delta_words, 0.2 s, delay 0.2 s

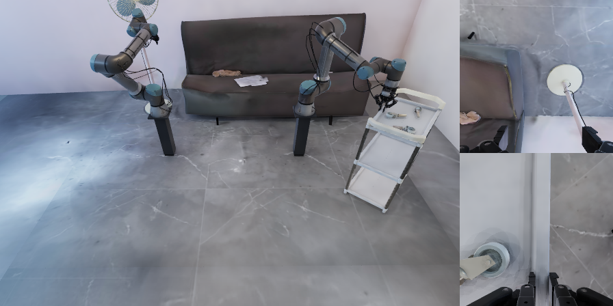R 926 1000 1505, 0 100 0, -75 0 67, 18. L -673 771 2253, 2 88 48, -100 1 3, 88. Camera 1306, -3 66 75, 100 5 0

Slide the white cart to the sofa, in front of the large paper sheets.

R left 55 up 10 near 6 tipaway 1 ccw 7 tipleft 1 close 18
